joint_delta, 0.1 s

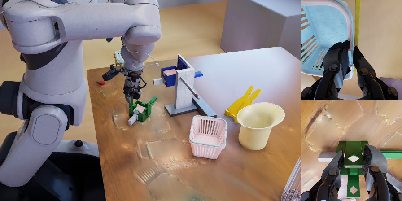R joints 10 -96 -42 -93 -38 -35 31, 234 57 73, -12 7 -99, 51 86 0, 30. L joints 1 -30 92 -55 127 40 15, 196 638 16, 6 -17 -98, -22 96 -18, 2. Camera 282 -989 822, 3 81 -59, 100 -3 0

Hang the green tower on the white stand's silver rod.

R500500500500500501501481 L500500500500500500500498
